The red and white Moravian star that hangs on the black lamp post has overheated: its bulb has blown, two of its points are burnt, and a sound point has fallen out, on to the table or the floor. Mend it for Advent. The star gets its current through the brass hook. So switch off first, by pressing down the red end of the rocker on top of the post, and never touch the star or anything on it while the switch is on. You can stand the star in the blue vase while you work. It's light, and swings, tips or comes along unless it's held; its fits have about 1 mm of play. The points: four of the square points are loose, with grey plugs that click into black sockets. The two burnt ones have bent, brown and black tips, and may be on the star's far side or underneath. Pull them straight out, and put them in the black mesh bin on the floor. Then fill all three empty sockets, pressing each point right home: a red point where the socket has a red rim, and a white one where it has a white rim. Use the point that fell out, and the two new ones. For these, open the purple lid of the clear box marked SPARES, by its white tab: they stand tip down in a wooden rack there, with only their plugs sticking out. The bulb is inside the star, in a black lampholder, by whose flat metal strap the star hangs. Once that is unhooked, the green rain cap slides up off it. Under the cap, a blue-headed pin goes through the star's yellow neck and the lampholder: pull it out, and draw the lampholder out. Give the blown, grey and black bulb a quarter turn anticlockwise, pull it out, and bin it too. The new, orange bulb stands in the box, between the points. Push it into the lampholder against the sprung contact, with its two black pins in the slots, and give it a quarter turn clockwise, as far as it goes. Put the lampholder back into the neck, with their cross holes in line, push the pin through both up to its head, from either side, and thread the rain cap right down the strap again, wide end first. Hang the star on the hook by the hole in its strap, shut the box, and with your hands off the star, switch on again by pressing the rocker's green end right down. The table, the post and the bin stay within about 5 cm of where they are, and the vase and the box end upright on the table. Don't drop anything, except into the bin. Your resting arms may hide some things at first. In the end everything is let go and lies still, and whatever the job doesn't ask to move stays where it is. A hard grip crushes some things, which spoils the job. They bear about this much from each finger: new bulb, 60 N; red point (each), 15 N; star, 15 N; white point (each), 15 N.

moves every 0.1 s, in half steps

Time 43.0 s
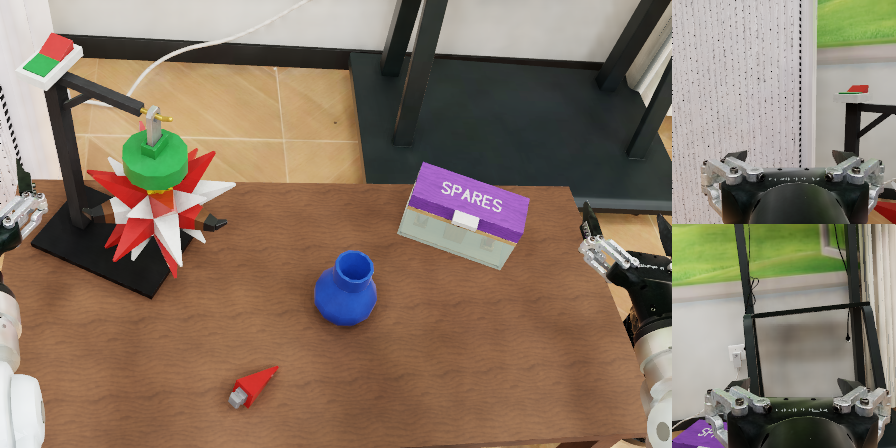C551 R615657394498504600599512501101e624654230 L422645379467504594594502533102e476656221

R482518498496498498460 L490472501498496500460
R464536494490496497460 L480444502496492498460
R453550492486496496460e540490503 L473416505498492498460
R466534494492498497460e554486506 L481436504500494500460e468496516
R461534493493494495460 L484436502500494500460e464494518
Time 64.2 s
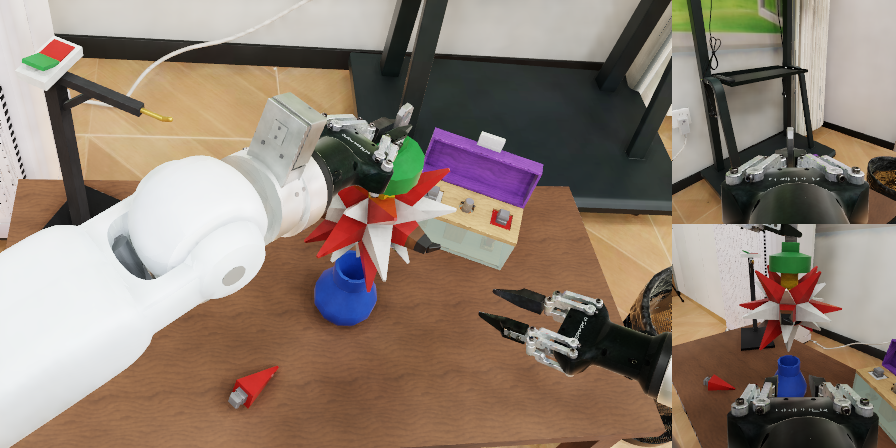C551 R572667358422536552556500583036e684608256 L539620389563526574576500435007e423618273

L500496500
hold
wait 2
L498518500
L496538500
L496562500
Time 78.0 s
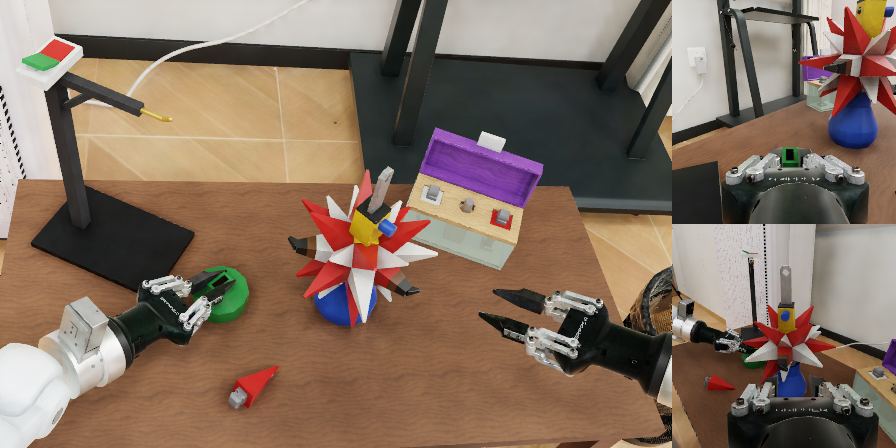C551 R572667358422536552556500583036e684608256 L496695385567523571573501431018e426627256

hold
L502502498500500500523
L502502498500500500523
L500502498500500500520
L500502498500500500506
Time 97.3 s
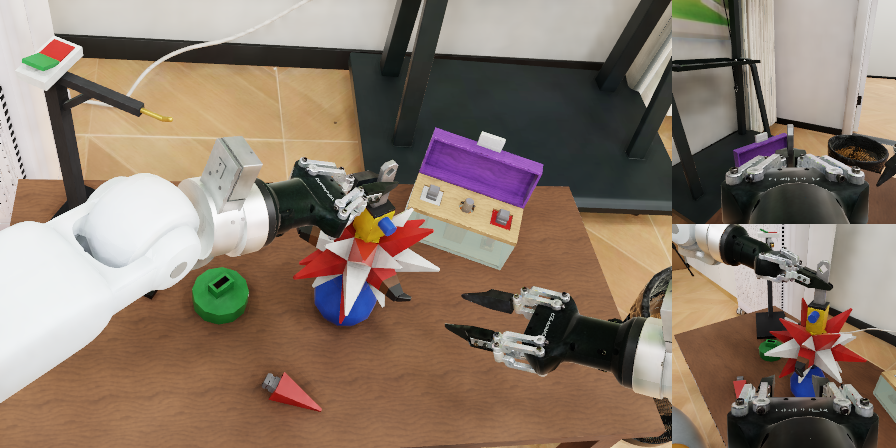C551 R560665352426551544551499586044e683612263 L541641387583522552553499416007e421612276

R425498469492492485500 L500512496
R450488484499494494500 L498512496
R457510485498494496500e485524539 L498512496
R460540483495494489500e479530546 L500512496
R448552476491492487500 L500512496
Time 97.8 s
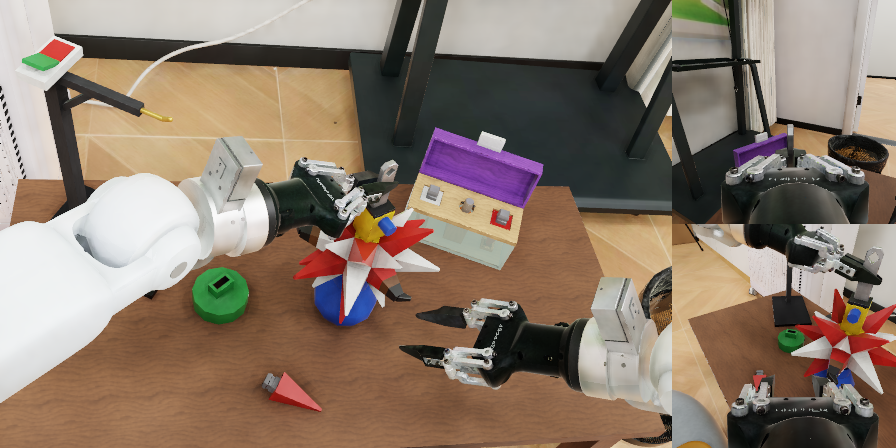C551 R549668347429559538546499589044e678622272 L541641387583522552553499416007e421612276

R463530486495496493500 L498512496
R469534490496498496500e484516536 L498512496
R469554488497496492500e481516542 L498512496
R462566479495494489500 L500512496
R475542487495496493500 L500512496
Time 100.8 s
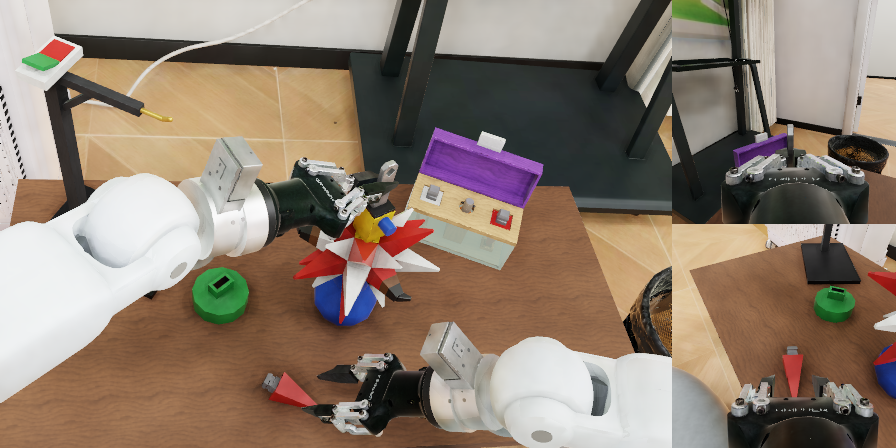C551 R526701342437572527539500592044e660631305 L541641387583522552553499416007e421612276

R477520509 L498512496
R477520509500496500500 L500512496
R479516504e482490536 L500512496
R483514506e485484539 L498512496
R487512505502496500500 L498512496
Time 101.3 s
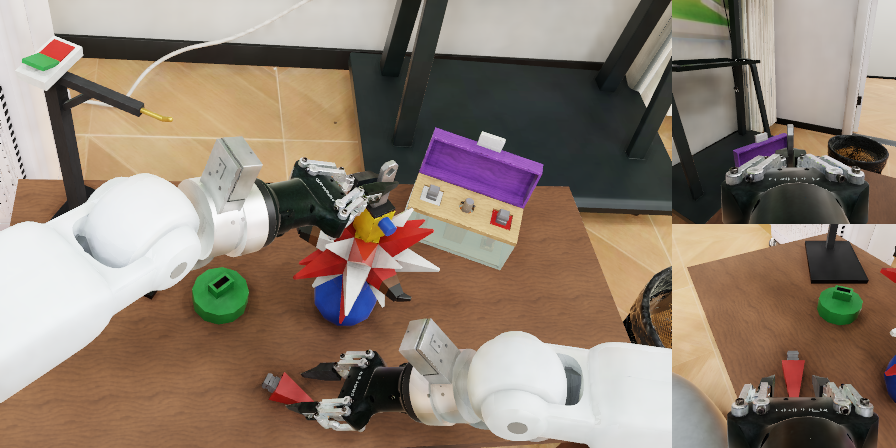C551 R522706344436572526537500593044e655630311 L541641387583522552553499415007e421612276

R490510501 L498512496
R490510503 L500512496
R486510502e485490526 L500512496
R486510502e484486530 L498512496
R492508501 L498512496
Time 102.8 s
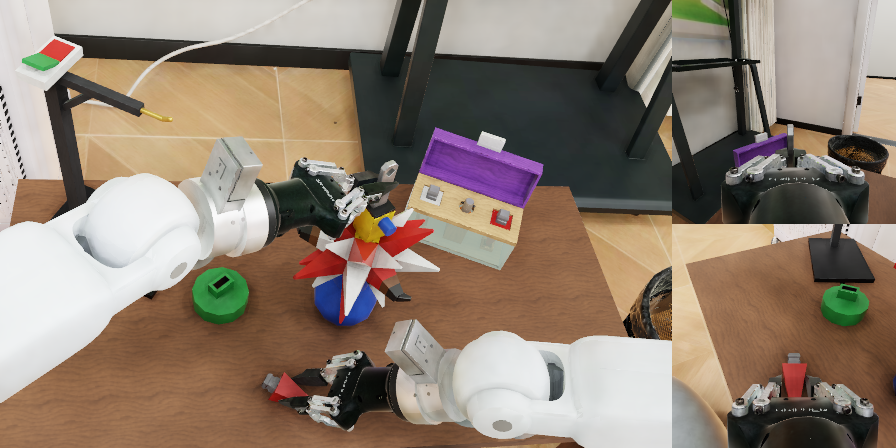C551 R519709345436572525536500593028e652629316 L541641387583522552553499415007e421612276

R500500498500500500492 L498512496
R500500498500500500492 L500512496
R500500500500500500495 L500512496
R500500500500500500495 L498512496
R500500500500500500506 L498512496
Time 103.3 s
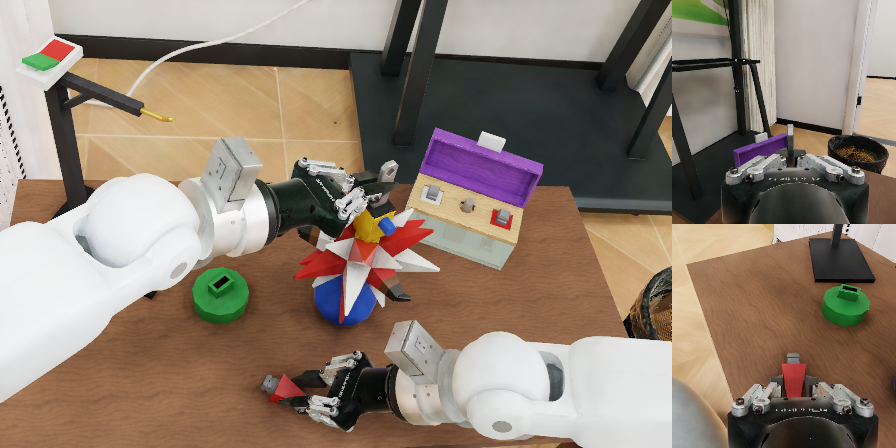C551 R519708345436572525536500593025e653629315 L541641387583522552553499415007e421612276

L498512496
L500512496
L500512496
L498512496
L498512496
L498512496
L498512496
R505472493 L500500496
R510442485 L502488496
R508432485502498504500 L502480498
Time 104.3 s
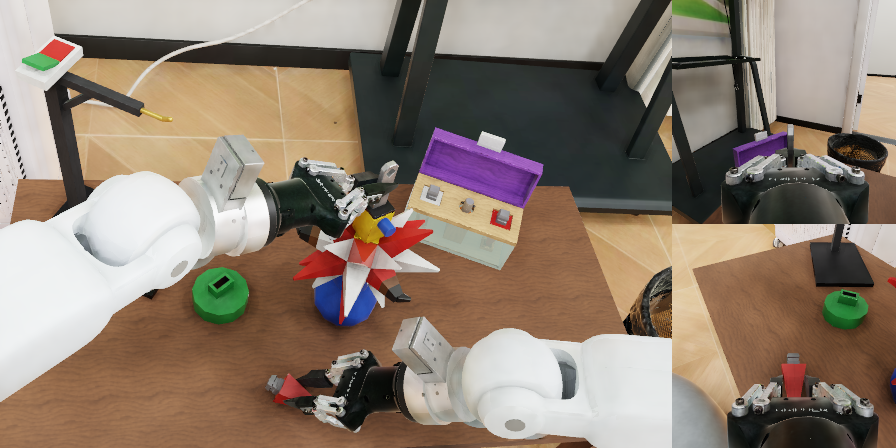C551 R520702342436572525536500593025e655627314 L541641387582524552554498416007e420611276

R518454468503498508500e537464494 L502482500
R534478450503498510500e548462481 L502484502
R544492435501496508500 L502484502
R557492460503496512500 L502484502
R567490482504496519500 L502484502
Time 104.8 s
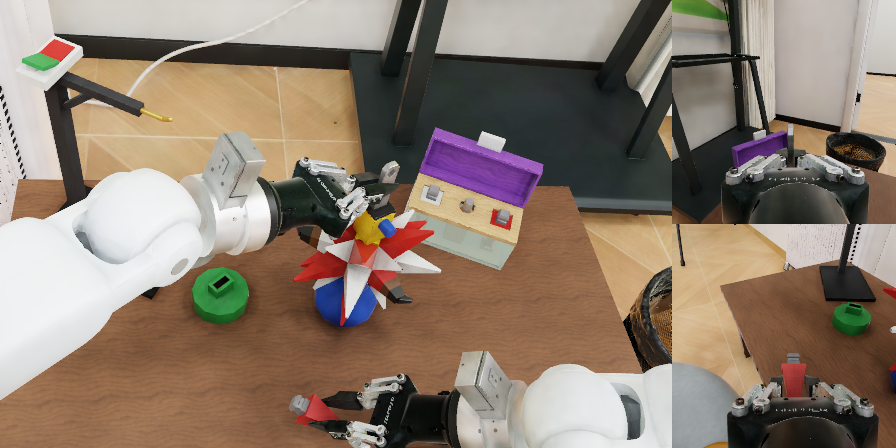C551 R528695333426563525533500594025e667618308 L541640386582524551553497415007e420611276

R576494501506496519500 L502486504
R575496513504496517500 L500490502
R575498531504498517500 L500494502
R572496539506498517500
R571498545506498517500
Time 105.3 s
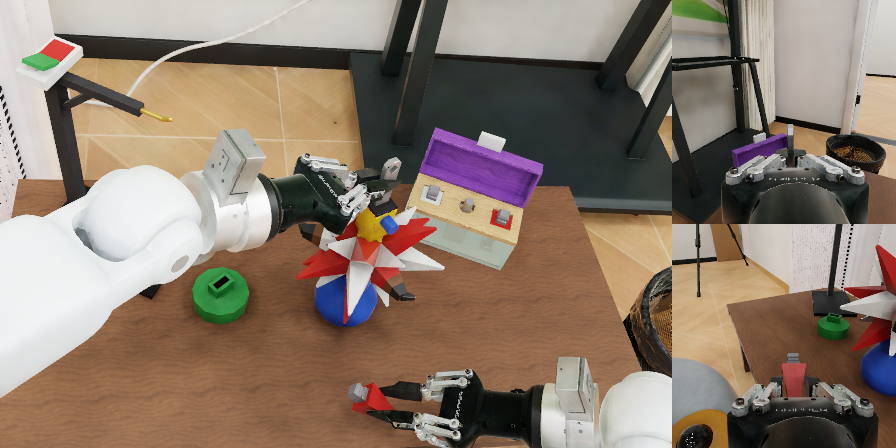C551 R543692337416549524528502596025e678606299 L541639386583523551553498415007e420611276

R567496550506498517500
R566498554506498515500
R560498559506498515500
R555498567507498513500e499508494
R550496568507498513500e496514498
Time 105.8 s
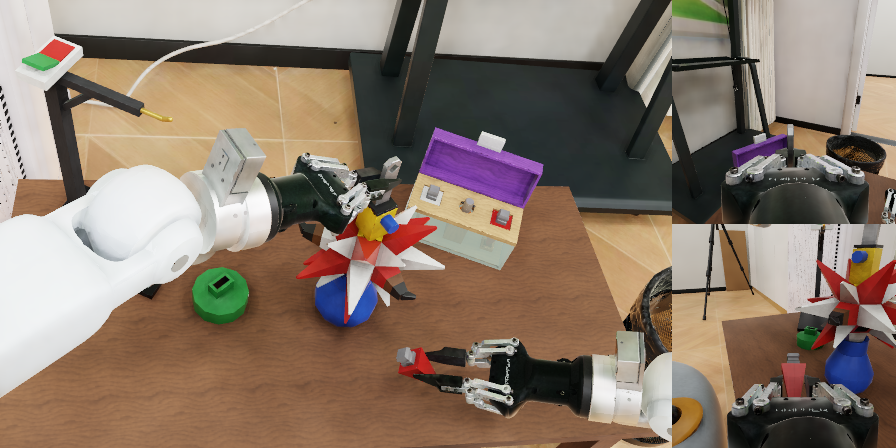C551 R556690348409534522524501597025e680604296 L541639387583523551553498415007e420611276

R538494573505500511500
R529500576503500508500
R521494577505500509500
R513496580503500506500
R505498575504500504500
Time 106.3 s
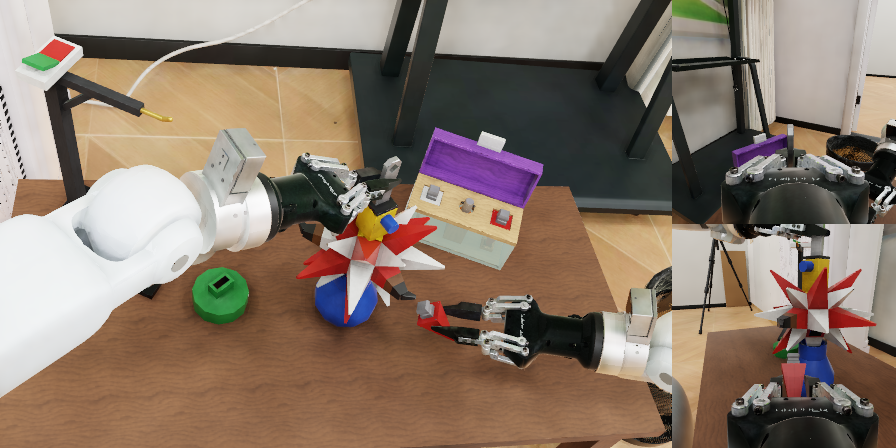C551 R562689367405525521522501597025e676609301 L541639387583523551553498415007e420611276

R500496566504500504500e476534515
R501496546e483530506
R488498531
R478500518
R475500511
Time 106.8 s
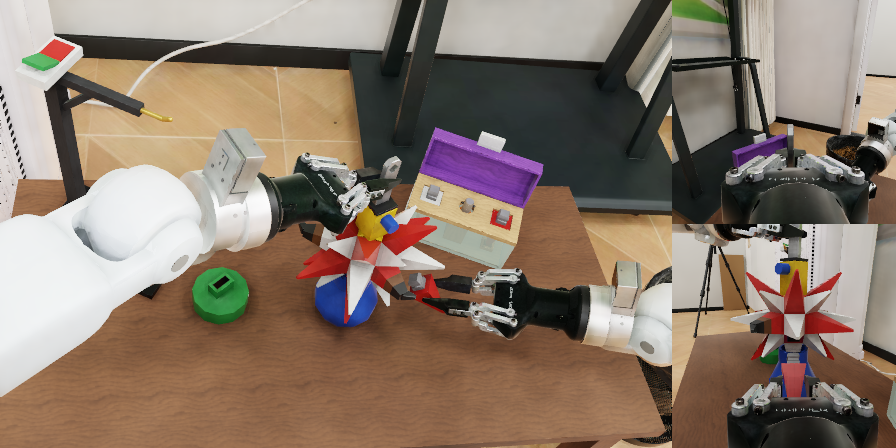C551 R559689375405523521522501598025e672615304 L541639387583523551553498415007e420611276

R480498512
R485498510
R487498509
R487498509e492516499
R485498508502500502500e490516499
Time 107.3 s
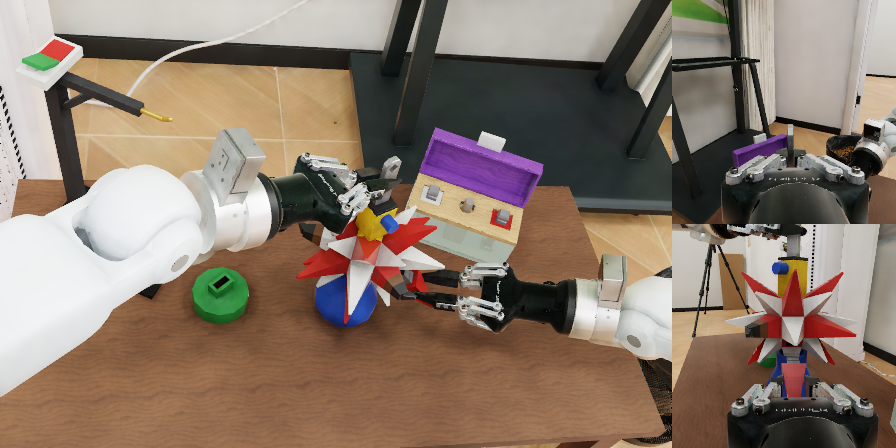C551 R556689376405523521522501598025e670616305 L541639387583523551553498415007e420611276

R487498507
R496502504
hold
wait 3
R494498501
R488498501
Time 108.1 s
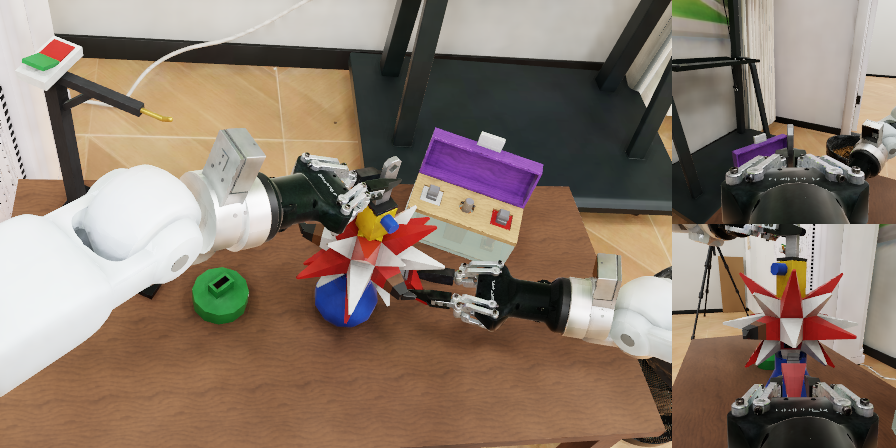C551 R554689377405522522522500597025e669618305 L541639387583523551553498415007e420611276

R486498500
R484498500
R484498500
R486498498
R488496499
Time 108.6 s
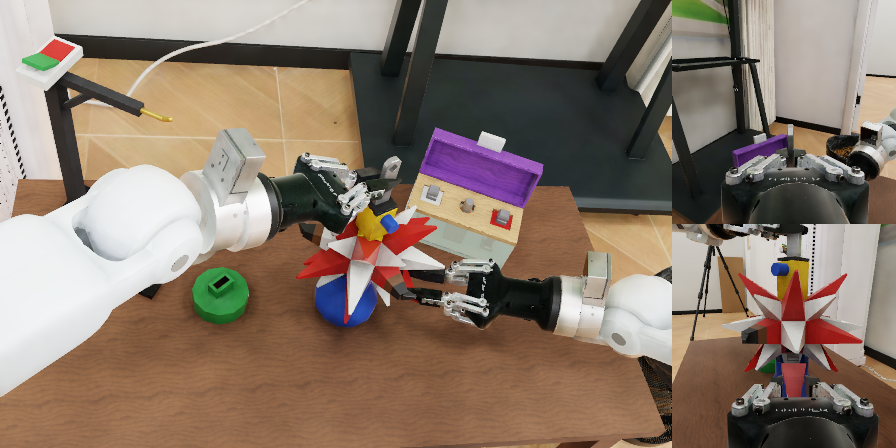C551 R551689377405522522522500597025e668619306 L541639387583523551553498415007e420611276

R486494500
R488492501
R488490501
R490488503
R490488503
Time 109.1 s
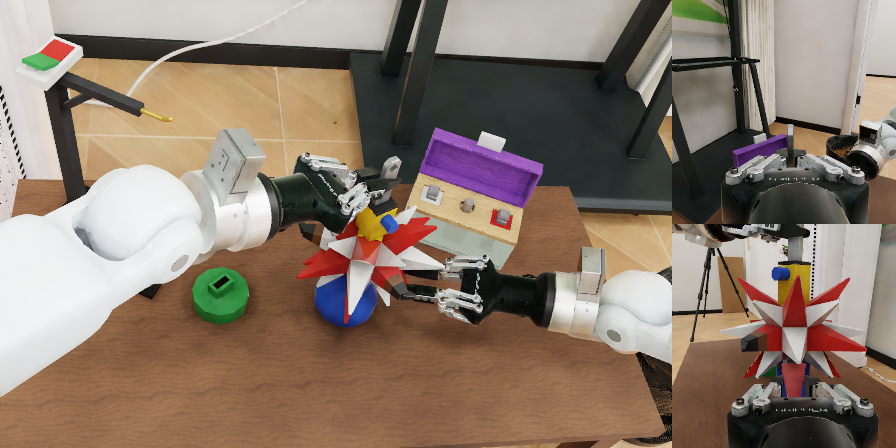C551 R548687378405522521522501598025e668619306 L541639387583523551553498415007e420611276

R490488503
R490488503
R488488503
R490488503
R490488503
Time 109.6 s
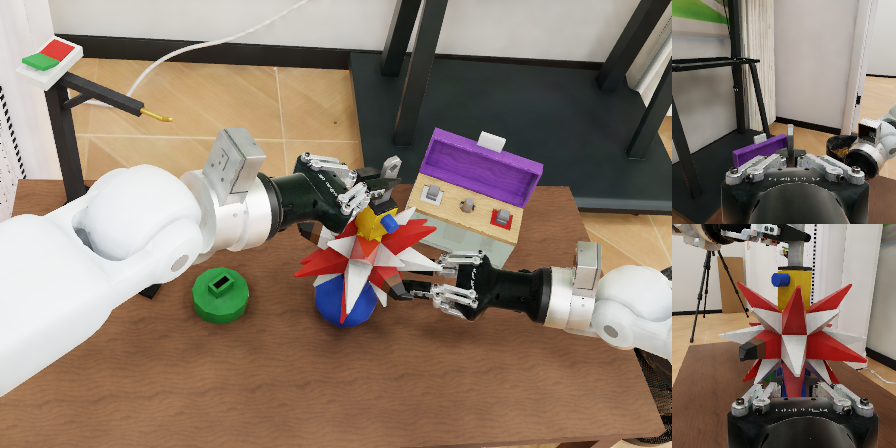C551 R547685378405523522522501597025e668618307 L541639387582523552553498415007e420611276

R488486503
R488482503
R486482502
R486480502
R486484502
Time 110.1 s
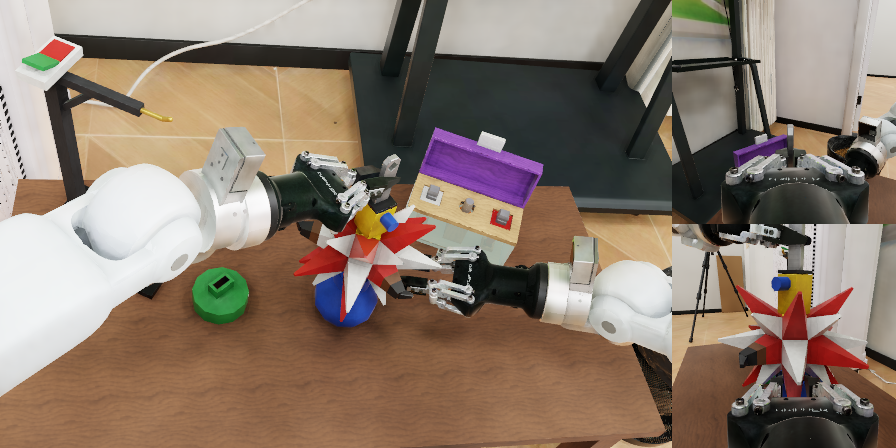C551 R545684379405523522523501597025e668618307 L541639387582523552554498416007e420611276

R488484503
R490484501
R490484501 L502502498
R490484501 L502502498
R490484501
R490484501
R500500500500500500500 L500502498
L500502498
L500504498
L500502498
R500498500500500500514
R500498500500500500509
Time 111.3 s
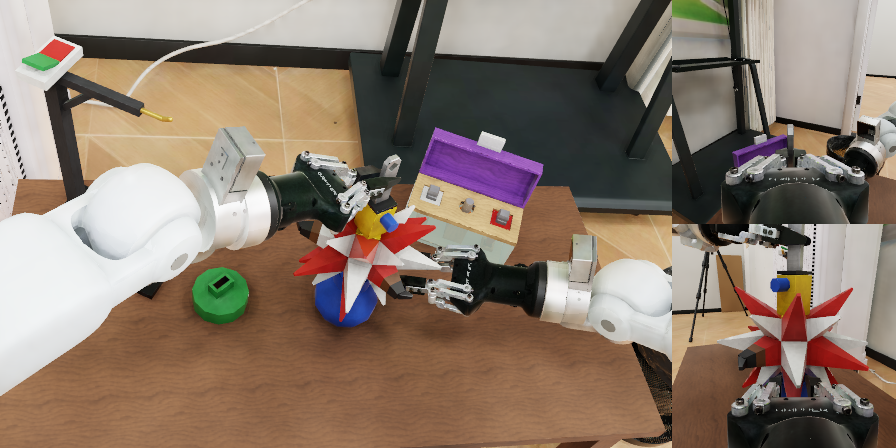C551 R545684379405523522522501597031e668618307 L541639387583523551553498415007e420611276

R500498500500500500506
hold
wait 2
R531496496
R557492491
R568496488
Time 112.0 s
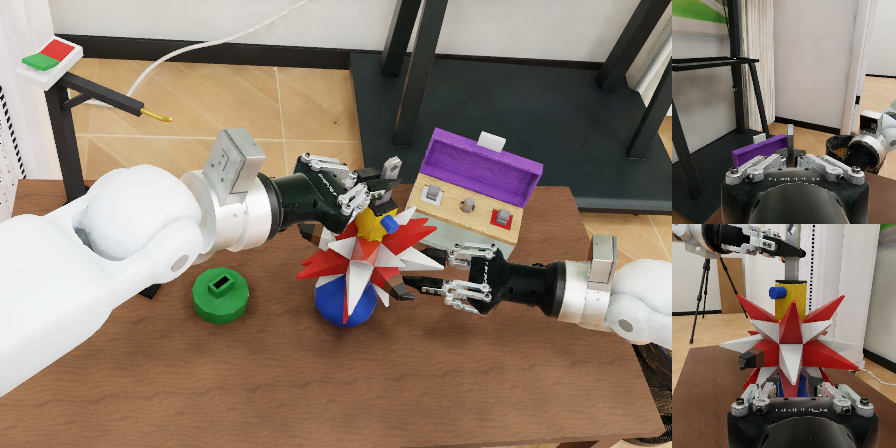C551 R550682378405523522523501597034e670616306 L541639386583523551553498415007e420611276

R542504487
R534506488
R532504488
R537508490
R531508492
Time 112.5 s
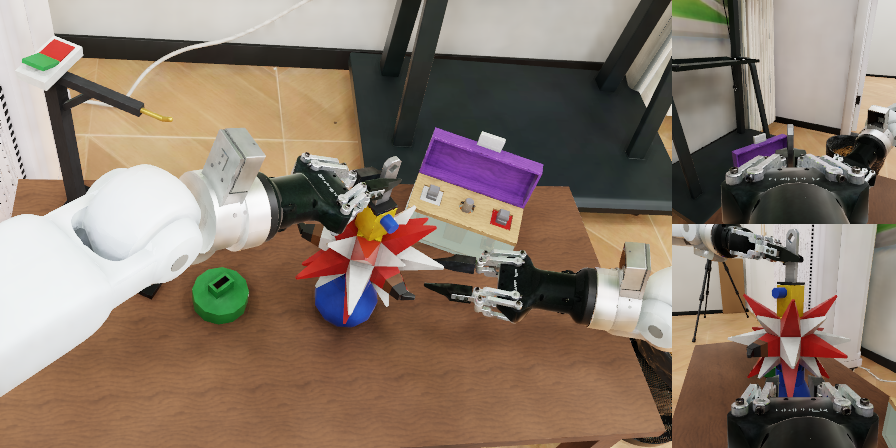C551 R559681376405523522522501597034e674612302 L541639387583523551553498415007e420611276

R525508493
R521508494
R519508492
R521508492
R521508494
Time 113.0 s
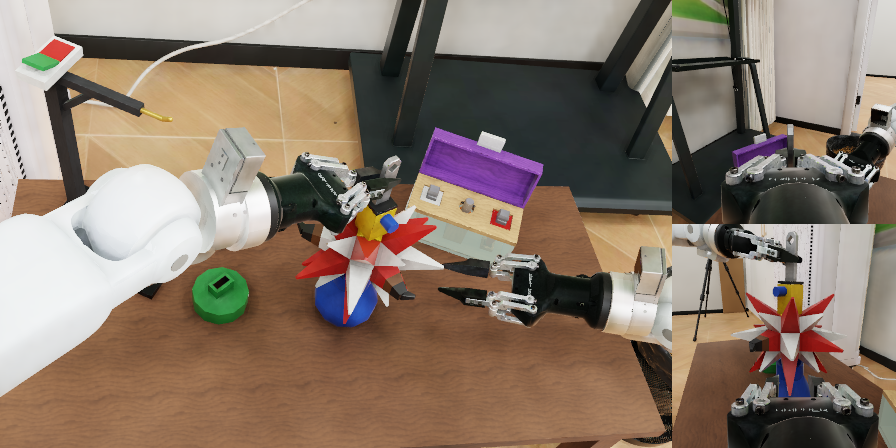C551 R563681375405523522523501597034e676610300 L541639387583523551553498415007e420611276

R517508496e504504486
R511508495e501506488
R506508497
R505508495
R505508495
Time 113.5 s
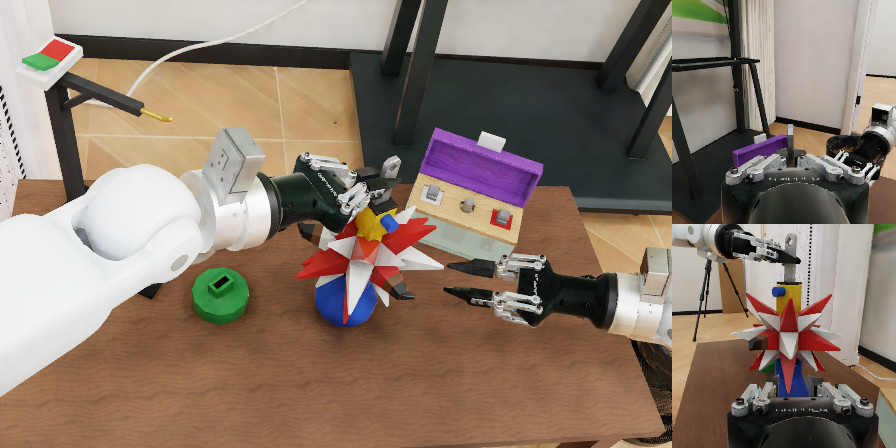C551 R565681375405523522523501597034e676611299 L541639387583523551553498415007e420611276

R505510495
R502508496
R502504498
hold
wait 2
L501498494502502500494
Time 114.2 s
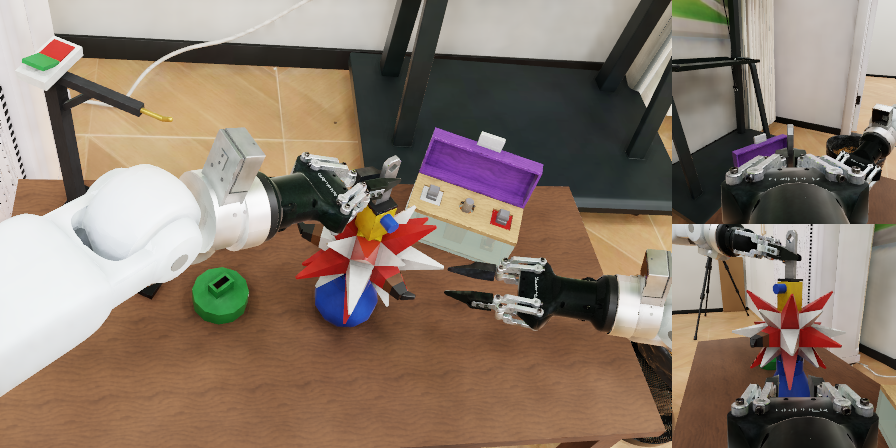C551 R565682375405523522523501597034e676611299 L541639387583523551553498415007e420611276

L499494488502500498494
L506486485502494498494
L512480483502488498494
L518484484500480498494
L516496486498472498494
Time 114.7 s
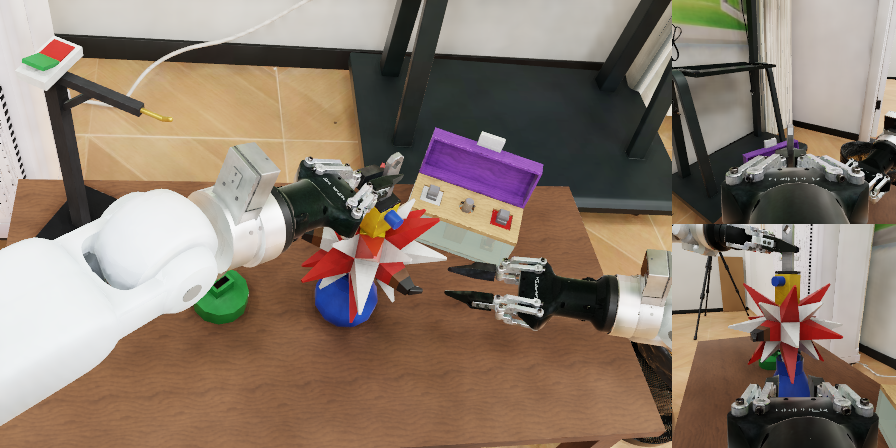C551 R565682375405523522523501597034e676611299 L541636386575522563564500424007e419611273

L516502486498470498494
L518500488498468498494
L513500491498470498494
L513500491498472498494
L502512496498476500494
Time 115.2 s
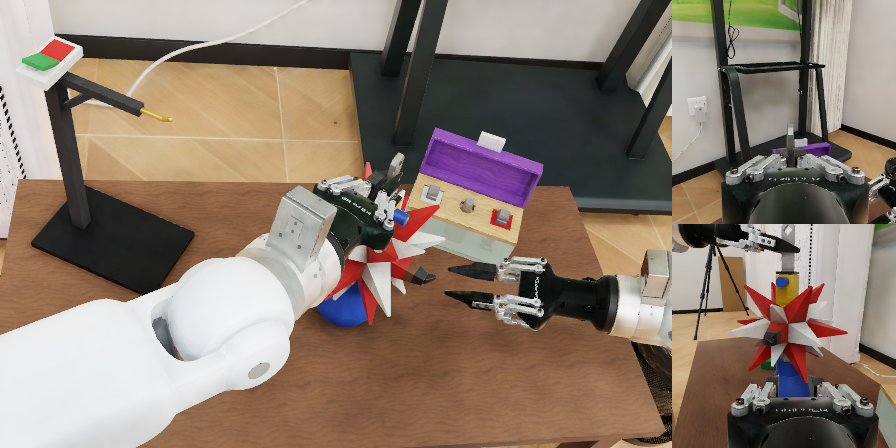C551 R565682375405523522523501597034e676611299 L539636387554522581583499445007e423619273

L502518496500482500494e527544497
L496526500500488500494e519532492
L498522500498494498494
L494518503
L498514500
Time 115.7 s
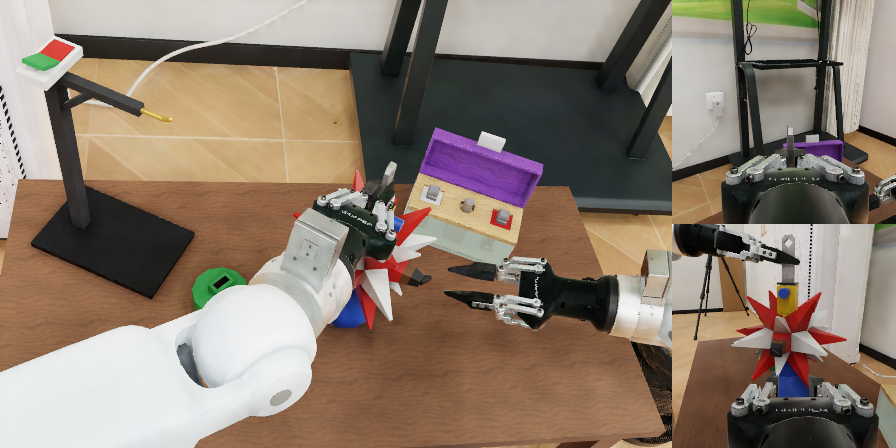C551 R565682375405523522523501597034e676611299 L538640387546522586588498453007e427624272

L500506498
L504502496
L504506496
L504512496
L504518496
